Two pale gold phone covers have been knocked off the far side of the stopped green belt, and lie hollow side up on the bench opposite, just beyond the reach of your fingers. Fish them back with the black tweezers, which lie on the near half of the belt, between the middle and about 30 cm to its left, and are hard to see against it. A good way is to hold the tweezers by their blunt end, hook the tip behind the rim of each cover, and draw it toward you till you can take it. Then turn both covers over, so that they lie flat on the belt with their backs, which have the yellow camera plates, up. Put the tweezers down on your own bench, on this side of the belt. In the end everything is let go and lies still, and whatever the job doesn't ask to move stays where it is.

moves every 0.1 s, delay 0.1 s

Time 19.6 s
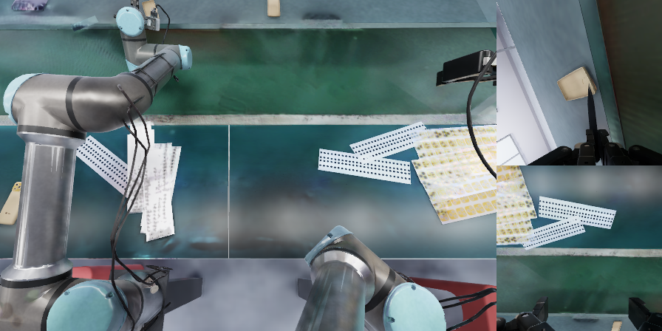C567 R592583329501587549400501501088 L388672492470553579476576440009

L504497476
L504497477
L504497477
L503497477
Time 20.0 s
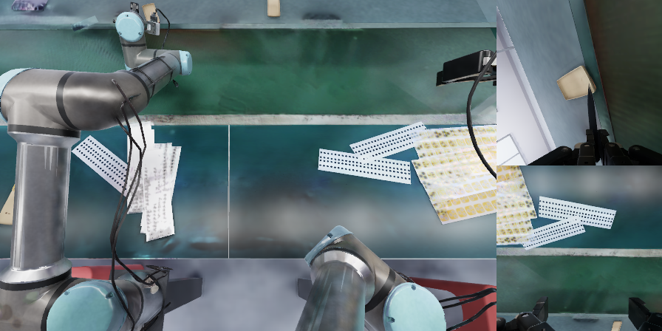C567 R592583329501587549400501501088 L389672486470553579476576440009

L503497476
L503497476
L503497476
L504497477
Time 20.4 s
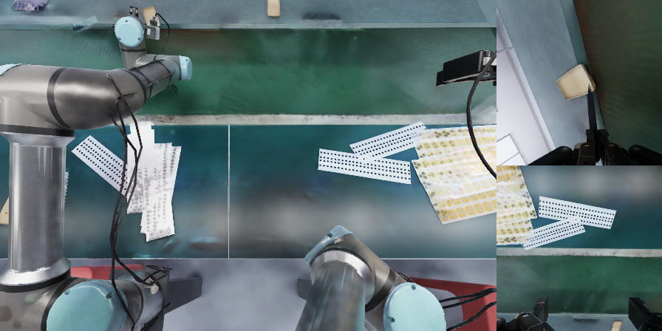C567 R592583329501587549400501501088 L389672480470553579476576440009

L504497478
L503497482
L503497483
L502497484
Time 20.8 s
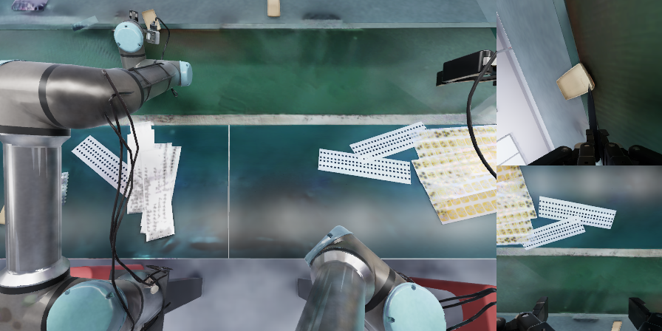C567 R592583329501587549400501501088 L390672475470553579476576440009

L502497485
L502492491
L501487496
L501482500
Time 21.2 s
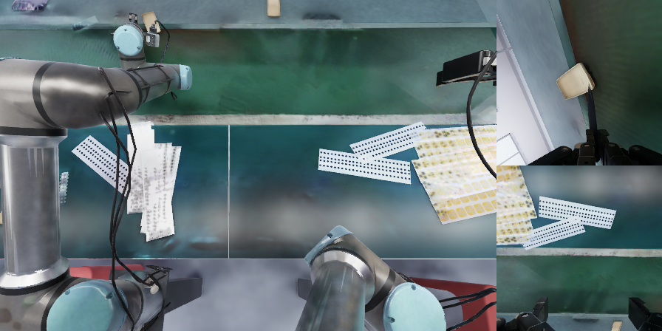C567 R592583329501587549400501501088 L390672472470553579476576440009

L501479502
L501478502
L501476502
L501481501
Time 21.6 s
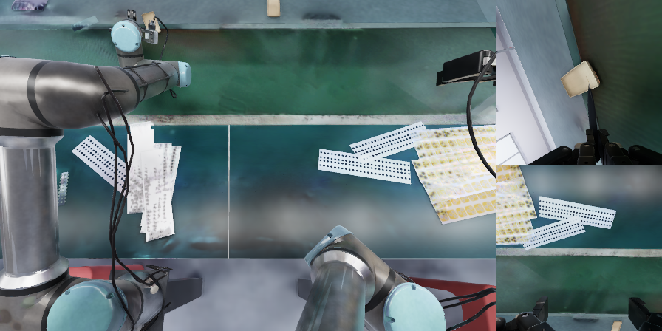C567 R592583329501587549400501501088 L390668473470553579476576440009

L501486501
L501490500
L501493500
L501495500
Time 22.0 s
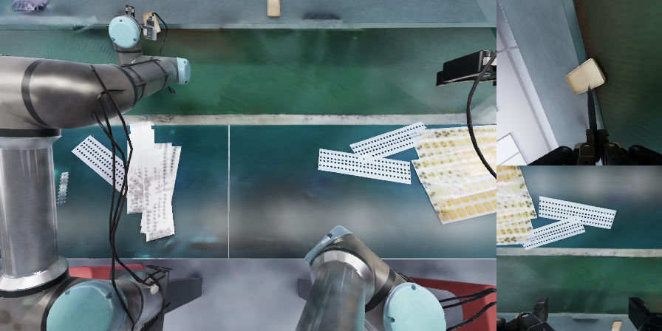C567 R592583329501587549400501501088 L390665473470553579476576440009

L500496500
L500497500
hold
hold
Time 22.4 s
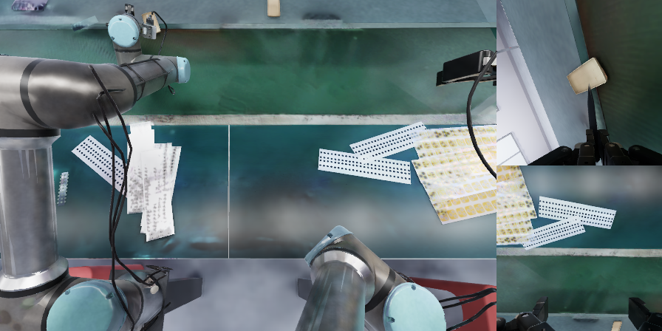C567 R592583329501587549400501501088 L390664473470553579476576440009

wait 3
L502501500
L508502500501500497491
L517504501502499494491
L528505501503498490491
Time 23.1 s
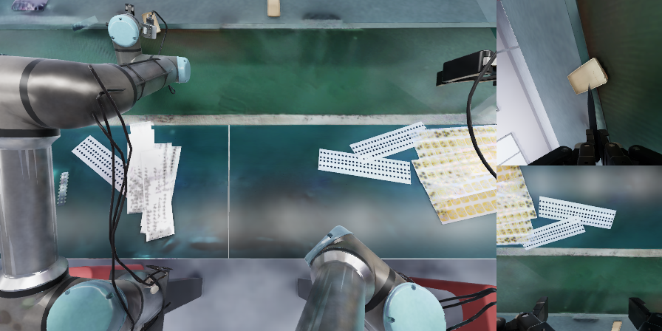C567 R592583329501587549400501501088 L391664473470553579477577440009

L540507501504497485491
L552509501505497481491
L563511500506496477491
L572512499506495473491
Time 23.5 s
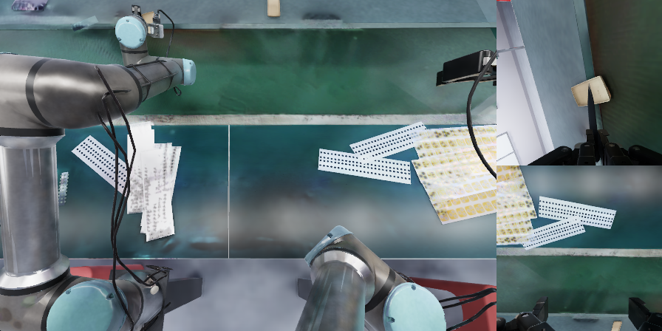C567 R592583329501587549400501501088 L399666473474554580487580442009

L581513496506494470491
L589515494506493467491
L595516491505492464491
L600516488504492462491
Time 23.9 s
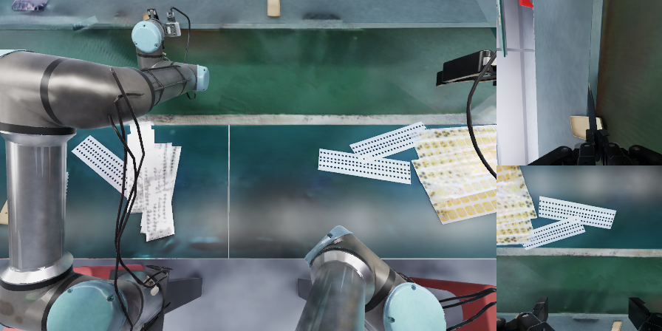C567 R592583329501587549400501501088 L421669472484555582513584447009

L604517484503492460491
L607517480501491459491
L608517477500491458491
L608517473498491458491
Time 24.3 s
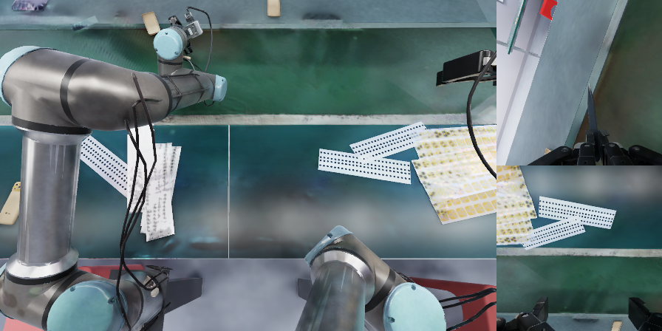C567 R592583329501587549400501501088 L446673468497556583543575450009

L606517470496490458491
L603516467495490459491
L600516465493490460491
L595515464492491462491
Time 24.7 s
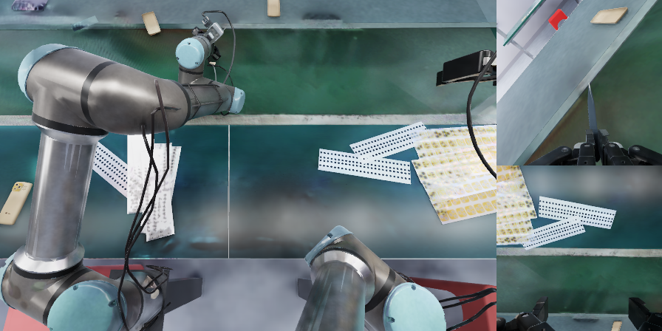C567 R592583329501587549400501501088 L471677461510557581570554453009

L590514463491491464491
L583513463491492466491
L576511464491492469491
L567510466491493472491
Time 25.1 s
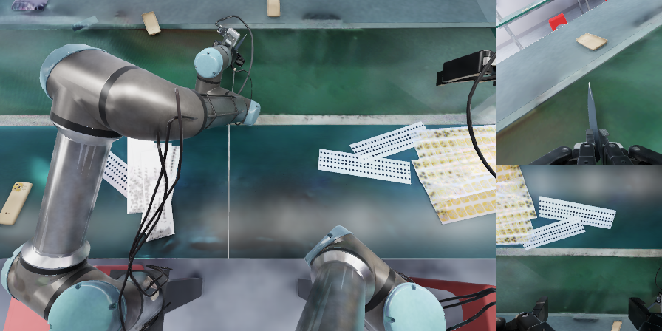C567 R592583329501587549400501501088 L493681452522558578586527456009

L559509469491494476491
L549508473492495480491
L539506478493496484491
L528504484495497489491
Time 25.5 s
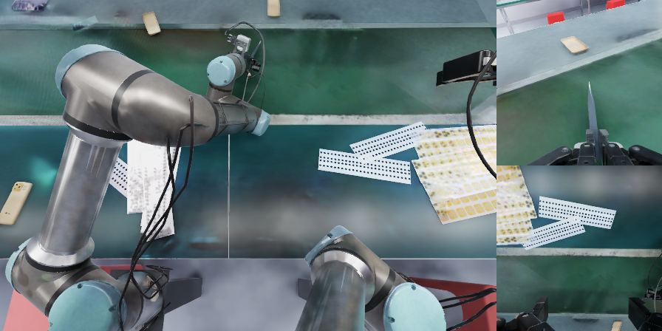C567 R592583329501587549400501501088 L506683445529559575591507459009

L518502490497498493491
L510501494498499496491
L505500497
L503500499
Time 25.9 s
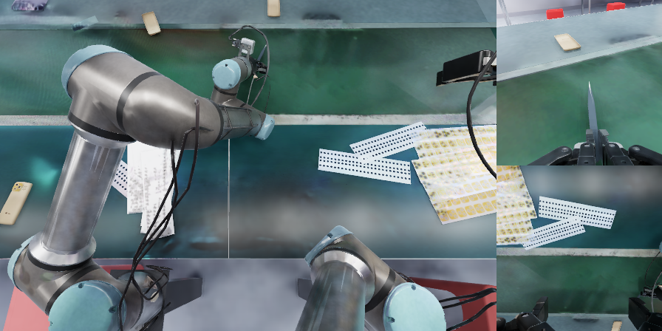C567 R592583329501587549400501501088 L510684443531559574592501460009

hold
L501505500
L501510500
L500513500
L500517500
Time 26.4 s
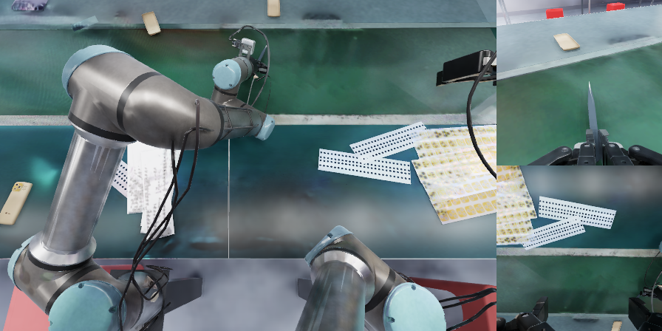C567 R592583329501587549400501501088 L511684442532559574592500460009

L500515500
L500512500
L500510500
L500508500
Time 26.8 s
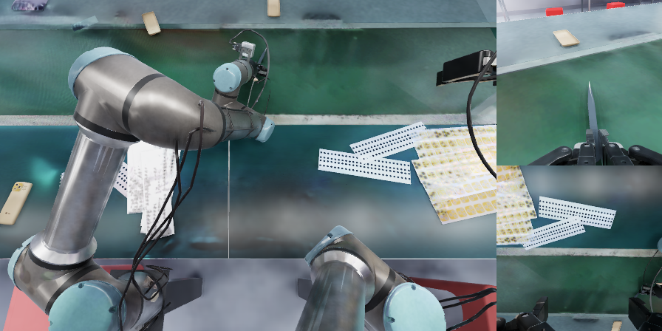C567 R592583329501587549400501501088 L511687442532559574592500460009

L500506500500500500540
L500505500500500500540
L500504500500500500540
L500503500500500500540
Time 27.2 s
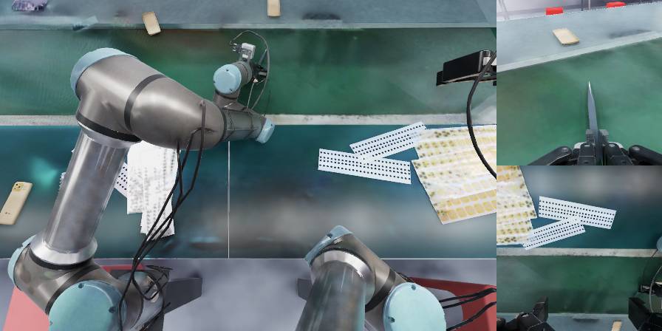C567 R592583329501587549400501501088 L511688442532559574592500460016

L500497500500500500540
L500490500500500500540
L500484500500500500540
L500478500500500500539
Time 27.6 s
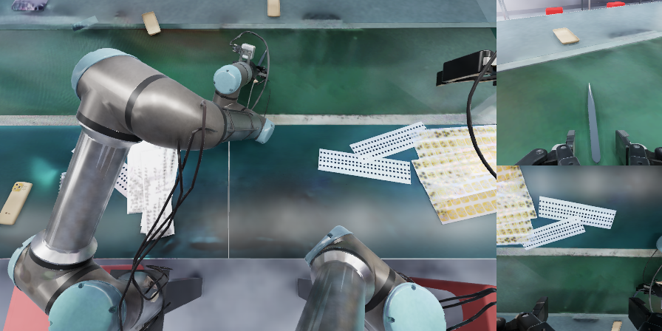C567 R592583329501587549400501501088 L511688442532559574592500460051

L500475500500500500534
L500474500500500500522
L500480500500500500506
L499485500
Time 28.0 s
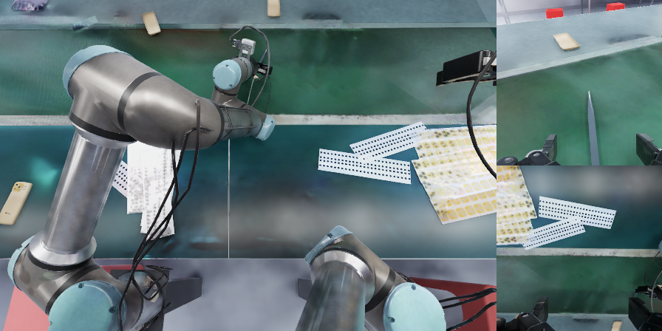C567 R592583329501587549400501501088 L511683442532559574592500460087

L499491500
L499494500
L499496500
L499497500
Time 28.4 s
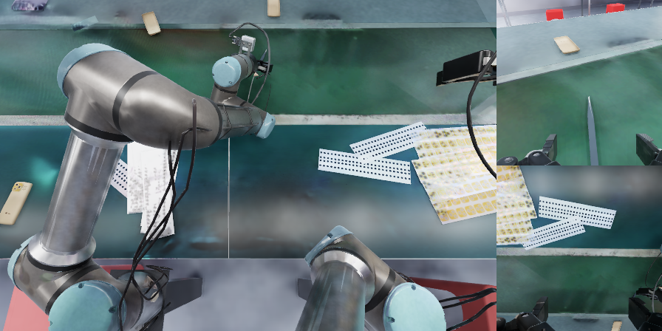C567 R592583329501587549400501501088 L511681442532559574592500460087

L499497500
hold
hold
hold
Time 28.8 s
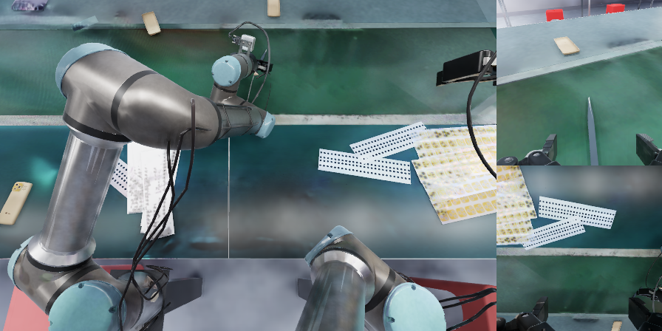C567 R592583329501587549400501501088 L511680442532559574592500460087

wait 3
L495502506500498500500
L480504521498494500500
L456507544496487500500
L424510568493480501500
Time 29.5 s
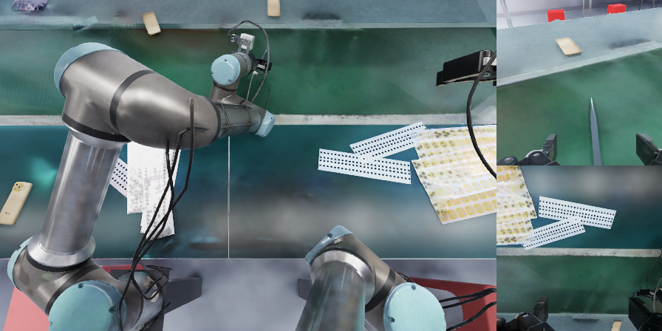C567 R592583329501587549400501501088 L508680445530560574593500463087

L391512588491473501500
L406510573492477501500
L382509578491473500500
L410507556493480500500
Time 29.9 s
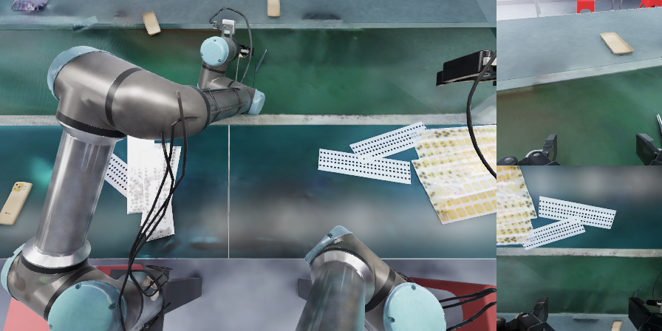C567 R592583329501587549400501501088 L486682464515565575598499482087

L383507562492475500500
L409505545494481500500
L379505551493475500500
L406504537494481500500
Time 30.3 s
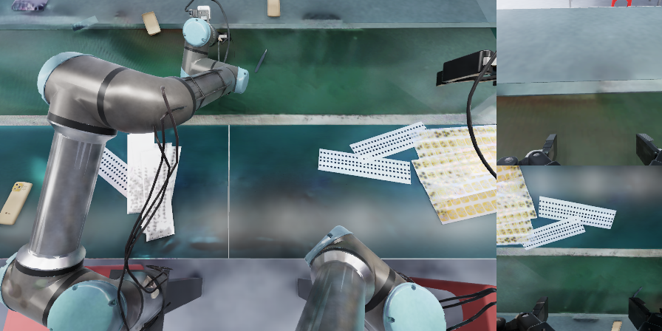C567 R592583329501587549400501501088 L464683476503569572600498498087

L379503539493476500500
L362501536492473500500
L386501527494478500500
L381500522494478500500
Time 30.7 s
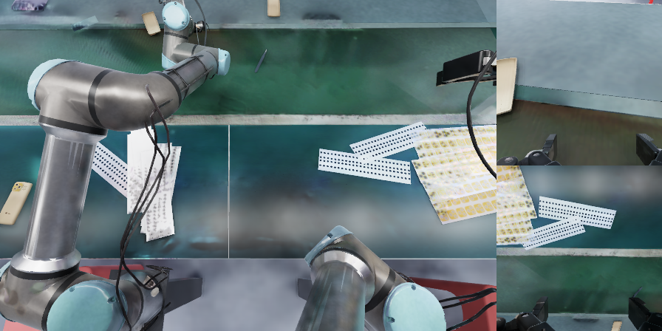C567 R592583329501587549400501501088 L432683488487573567598499521087

L391499514495480500500
L410500509495483500500
L435500505497488500500
L461501503498493500500
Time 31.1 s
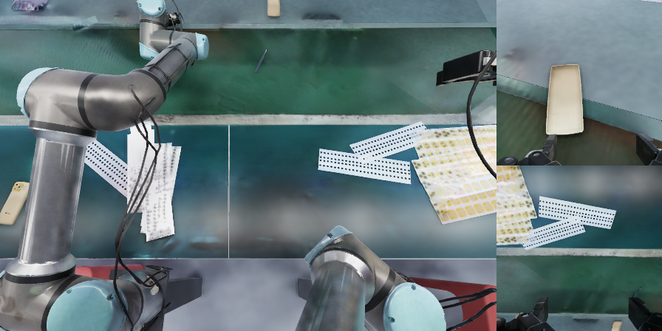C567 R592583329501587549400501501088 L408683491477576561594500535087

L479502501499496500500
L490502501
L495503500
L498503500
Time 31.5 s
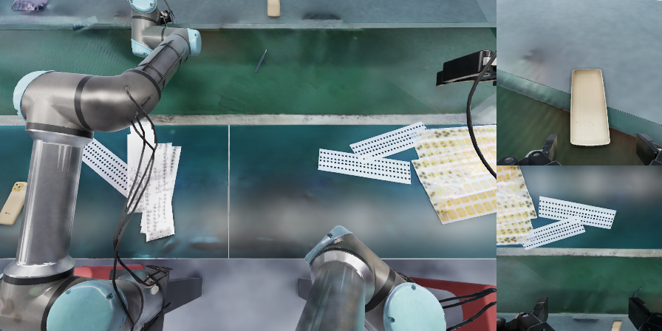C567 R592583329501587549400501501088 L403682491475576560592500538087

L499503500
hold
hold
hold
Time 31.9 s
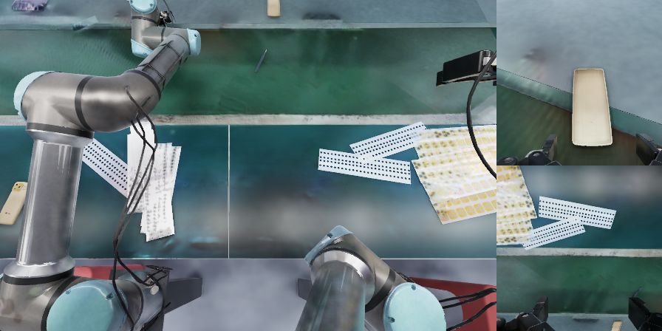C567 R592583329501587549400501501088 L402683491475577559592500539087

hold
R501500501500499499500
R504500506500496497500
R508501513499492494500
R513501523498487490500
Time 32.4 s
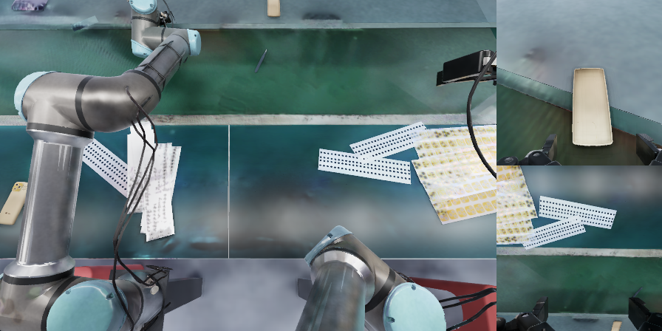C567 R592583330502587549400502499088 L402683491475577559592500539087

R518502534497481486500
R522504547497475482500
R524508560496470478500
R523512573496465474500
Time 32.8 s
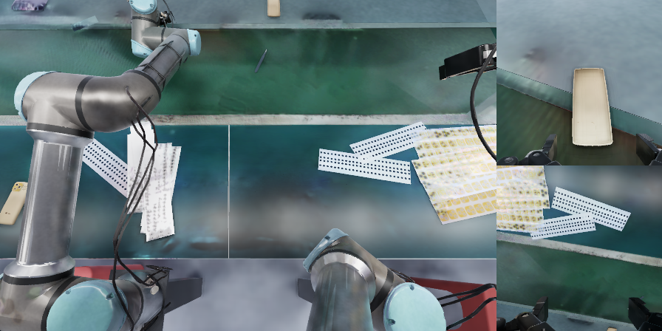C567 R597583339504588548403514482088 L402683491475577559592500539087

R520518586495460471500
R514524598495457468500
R506532609495453465500
R495540619495451463500
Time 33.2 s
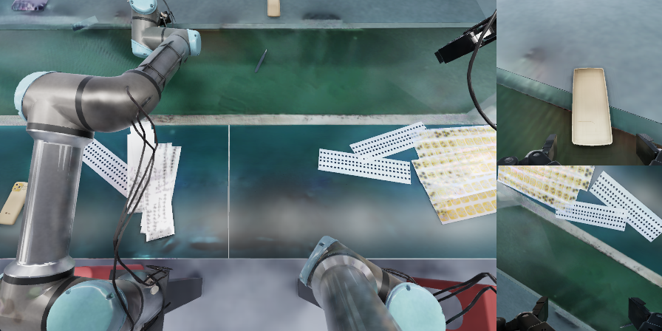C567 R602588360510588546420535451088 L403683491475577559592500539087

R482549626494449461500
R481541598496461470500
R469548600496460469500
R456557602496459468500
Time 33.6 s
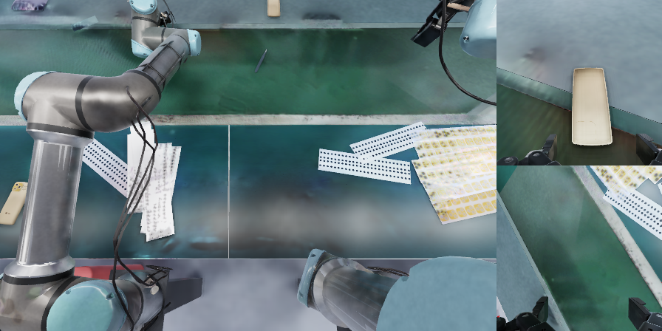C567 R599598387518586548457550425088 L403683491475577559592500539087

R462546580497467474500
R448557586496464471500
R433567588496461468500
R444555570497469474500
